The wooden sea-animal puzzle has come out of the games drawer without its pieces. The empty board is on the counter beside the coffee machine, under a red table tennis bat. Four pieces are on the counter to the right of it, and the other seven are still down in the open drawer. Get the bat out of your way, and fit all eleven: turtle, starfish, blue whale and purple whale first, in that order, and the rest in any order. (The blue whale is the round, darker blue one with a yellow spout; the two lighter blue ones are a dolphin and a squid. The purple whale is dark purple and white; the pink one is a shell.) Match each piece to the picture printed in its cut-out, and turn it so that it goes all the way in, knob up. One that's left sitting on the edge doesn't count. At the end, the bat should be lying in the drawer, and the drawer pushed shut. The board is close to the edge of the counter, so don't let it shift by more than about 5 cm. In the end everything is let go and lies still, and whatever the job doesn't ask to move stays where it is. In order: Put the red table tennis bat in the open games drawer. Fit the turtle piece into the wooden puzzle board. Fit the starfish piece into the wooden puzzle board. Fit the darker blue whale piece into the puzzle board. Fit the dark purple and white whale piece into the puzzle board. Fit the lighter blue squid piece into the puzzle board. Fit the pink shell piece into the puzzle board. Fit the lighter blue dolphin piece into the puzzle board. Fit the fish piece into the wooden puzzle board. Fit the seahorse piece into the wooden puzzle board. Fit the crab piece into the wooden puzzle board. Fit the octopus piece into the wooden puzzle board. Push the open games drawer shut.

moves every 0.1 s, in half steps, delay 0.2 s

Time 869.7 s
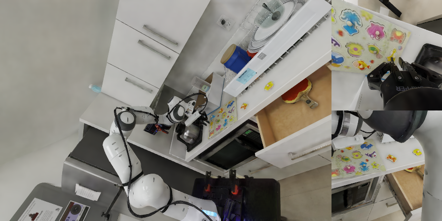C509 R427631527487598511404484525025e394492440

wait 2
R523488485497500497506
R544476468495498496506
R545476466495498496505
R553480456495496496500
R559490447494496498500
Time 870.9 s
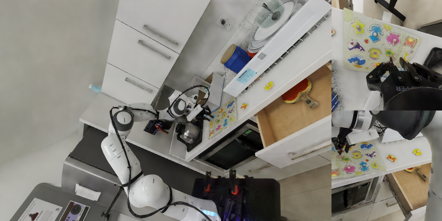C509 R442627516490599506404489527032e396490436

R549500450496490499500
R553500450496490499500
R556500449496490499500
R564500443494490498500
R551500455496490499500
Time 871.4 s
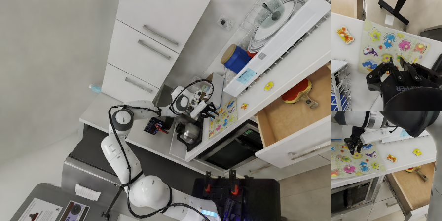C509 R453627506492600502404492525032e399490434

R556502455496490499500
R558502454496490499500
R569502447496490499500
R554504461498490499500
R559506458496490499500
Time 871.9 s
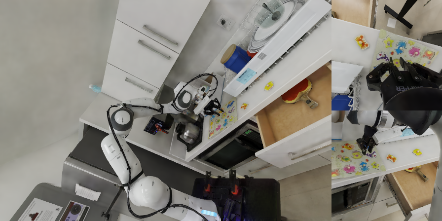C509 R464626497494600497403495524032e402490432

R561508457496490499500
R571510450494490498500
R557512462496490499500
R562514462496490499500
R560518465496490499500
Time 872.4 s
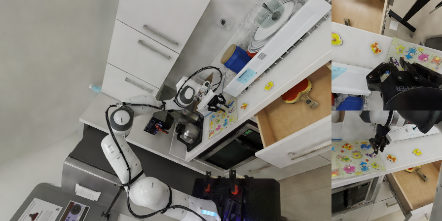C509 R475625487496600494403497523032e405490429

R560518465496490499500
R557520468496490500500
R545520479497490501500
R538524485497490501500
R531526491500492500500
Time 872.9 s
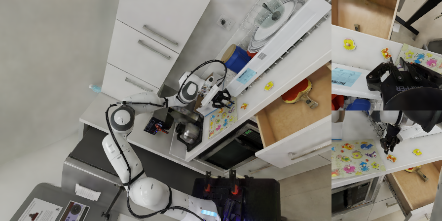C509 R484625479497600491402499522032e407491428

R529528492500492500500
R526528493500492500500
R526528493500492500500
R526528493500492500500
R526528493500492500500
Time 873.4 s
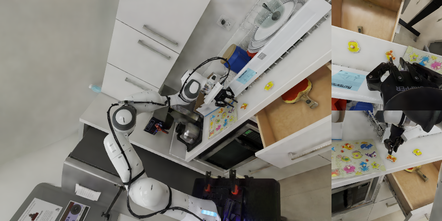C509 R487626477497599490402499521032e409493428

R525526497500490500500
R520524499500492500500
R516522502500492500500
R513520505502492501500
R511518504502492501500
